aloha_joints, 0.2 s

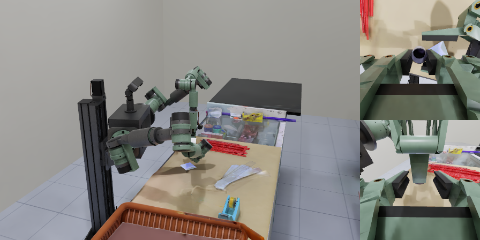R joints 21 44 -27 -117 47 -19 47, 403 -40 102, -8 96 -26, 100 9 0, 48. L joints -43 92 1 -75 -132 87 -99, 398 -25 111, 0 0 -100, 10 -100 0, 25. Torso joints 482. Base. Head 0 41. Camera 526 -1634 835, -12 93 -34, 99 12 0
[-0.752, 1.604, 0.024, -1.305, -2.305, 1.521, -1.726, 0.33, 0.368, 0.775, -0.472, -2.035, 0.829, -0.327, 0.819, 0.64, 0.482, 0.000, 0.000, 0.000, 0.000, 0.720]

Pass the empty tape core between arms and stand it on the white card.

[-0.752, 1.604, 0.024, -1.305, -2.305, 1.521, -1.726, 0.26, 0.347, 0.800, -0.456, -2.029, 0.879, -0.312, 0.766, 0.66, 0.482, 0.000, 0.000, 0.000, 0.000, 0.719]
